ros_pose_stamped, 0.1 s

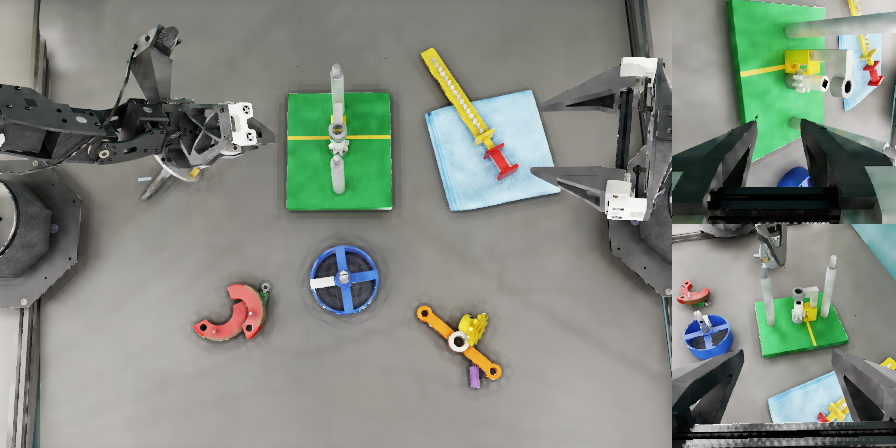R 48 -220 227, 17 92 -36, 98 -19 -1, 62. L 103 100 96, 23 -70 -68, -6 -71 70, 30. Camera -152 -14 805, 20 2 -98, -1 -100 -3
right_pose: {position: {x: 0.0484, y: -0.2198, z: 0.2270}, orientation: {x: -0.636, y: -0.525, z: -0.435, w: 0.363}}
right_gripper: {position: 0.0622}
left_pose: {position: {x: 0.1027, y: 0.1002, z: 0.0959}, orientation: {x: 0.916, y: 0.016, z: 0.116, w: 0.383}}
left_gripper: {position: 0.0300}

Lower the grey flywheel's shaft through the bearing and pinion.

right_pose: {position: {x: 0.0484, y: -0.2198, z: 0.2268}, orientation: {x: -0.636, y: -0.525, z: -0.434, w: 0.363}}
left_pose: {position: {x: 0.1103, y: 0.1128, z: 0.1004}, orientation: {x: 0.940, y: 0.149, z: 0.006, w: 0.308}}
left_gripper: {position: 0.0350}
